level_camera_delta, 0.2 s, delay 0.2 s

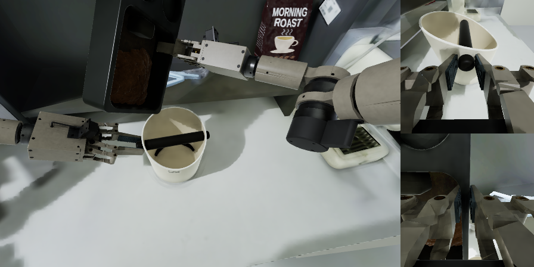R -55 228 389, -86 17 47, 46 66 60, 9. L -116 380 238, 88 43 19, 21 0 -98, 25. Base. Head -12 54. Camera 497, 7 80 59, 100 -8 0

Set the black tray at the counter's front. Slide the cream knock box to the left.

R508498488514493515491 L500500500500500500476
